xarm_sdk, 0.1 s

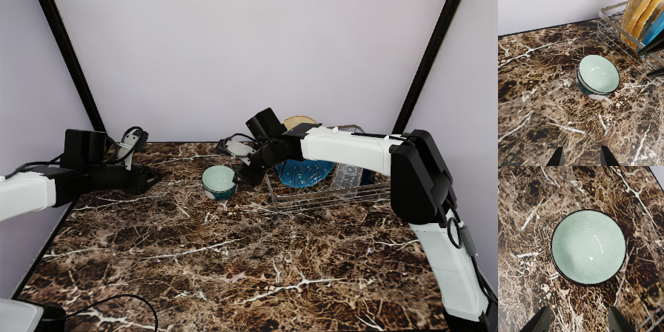R 407 38 135, 36 55 -75, 91 -37 17, 49. L 348 256 185, 64 -53 -55, -52 -83 19, 31. Camera -179 20 667, 76 -1 -65, -1 -100 0
right.set_servo_cartesian([407.2, 38.2, 134.7, 167.2, -39.5, 76.3])
right.set_gripper_position(448)
left.set_servo_cartesian([348.0, 255.6, 185.0, 161.0, -54.3, -16.5])
left.set_gripper_position(285)

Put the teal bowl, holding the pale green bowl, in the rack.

right.set_servo_cartesian([404.8, 62.1, 121.2, 168.1, -38.9, 82.3])
right.set_gripper_position(441)
left.set_servo_cartesian([347.9, 255.6, 184.9, 161.1, -54.2, -16.5])
left.set_gripper_position(297)
